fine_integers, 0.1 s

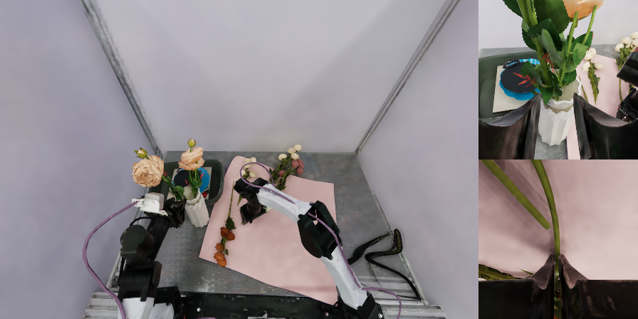R 318 57 17, 1 2 -100, -85 -53 -2, 3. L 273 283 284, 99 -17 -2, -17 -98 10, 35. Camera -48 55 884, 64 4 -77, 3 -100 -2
31756,5727,1737,-27309,15102,26,349,27306,28332,28392,21140,-756,20631,3504

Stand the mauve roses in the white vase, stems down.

31296,5254,1351,-27628,15280,187,0,27312,28332,28376,21130,-731,20618,3566
